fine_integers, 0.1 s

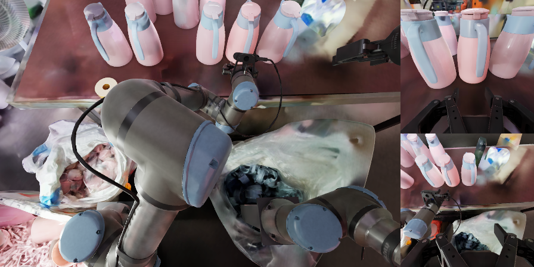R 377 -373 401, 46 -2 -89, -3 -100 0, 87. L 621 -185 106, 85 -13 -51, -15 -99 0, 61. Camera 75 0 750, 34 -2 -94, -3 -100 1
37679,-37278,40114,30397,-420,7481,8689,62141,-18539,10606,26630,-2066,15109,6076

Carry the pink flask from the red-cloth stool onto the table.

37529,-36450,38877,30455,295,7707,8760,58888,-12786,9848,26134,-4537,13643,6099
